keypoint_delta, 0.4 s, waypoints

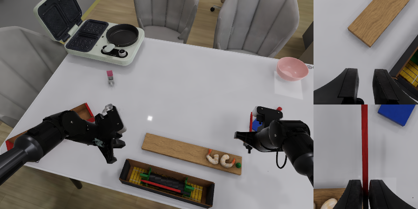R 312 612 250, 8 95 28, 96 0 -27, 5. L -119 576 246, 47 86 18, 36 0 -93, 13. Camera 695, 0 83 55, 100 0 0

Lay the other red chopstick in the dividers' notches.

R450491458469499490459499514 L500500500498500504501500496
